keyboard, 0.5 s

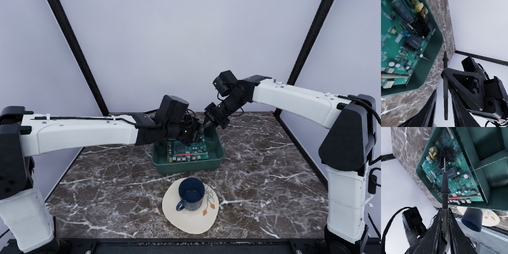R 53 393 464, -56 81 16, 68 57 -47, 11. L 39 378 426, 65 51 56, 28 -85 44, 26. Camera 578, -1 65 76, 100 1 0

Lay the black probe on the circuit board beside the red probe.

R> d1 x11 L> a10 r7 s8 l1
